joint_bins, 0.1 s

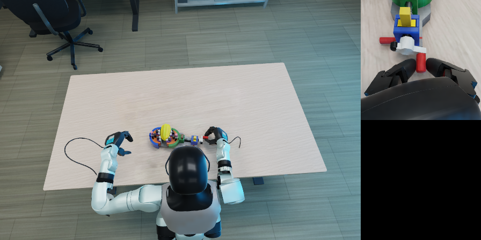R joints -29 -6 -11 22 -46 12 13, 341 -117 41, 13 72 -68, 99 -16 2, 13, tips -10 72 124, -9 93 122, -47 42 55. L joints 3 77 16 -12 -8 16 -22, 261 272 174, -3 -49 -87, 100 -7 0, 48, tips 13 52 127, 14 108 132, 46 40 54. Camera -112 27 1105, 47 -1 -88, -5 -100 -2

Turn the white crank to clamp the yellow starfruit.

129 129 128 127 127 128 128 0 128 128 128 128 128 128 128 128 128 128 128 128 128 128 128 128 144 128 128 128 128 128 128 128 128 128
